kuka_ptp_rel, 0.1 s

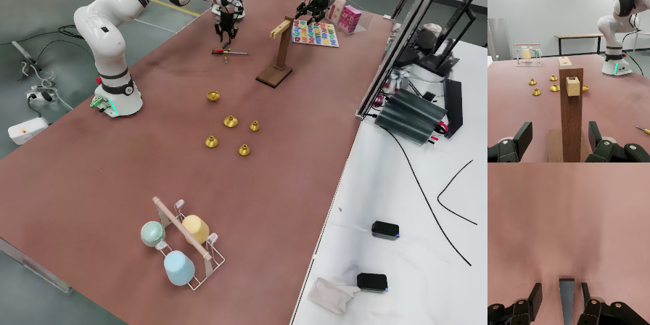R joints 66 57 21 -71 -19 123 -9, 115 203 18, -3 -1 -100, 99 15 -3, 49. L joints 4 29 -12 -108 -68 98 136, 537 220 251, -26 -93 -25, -96 26 0, 70. Camera 848 -1136 859, -22 56 -80, 89 45 7

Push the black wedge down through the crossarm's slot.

R: PTP_REL {A1 -0.04, A2 -0.04, A3 0.05, A4 -0.02, A5 0.05, A6 -0.02, A7 -0.02}
R: GRIP(45.8)
L: GRIP(69.7)
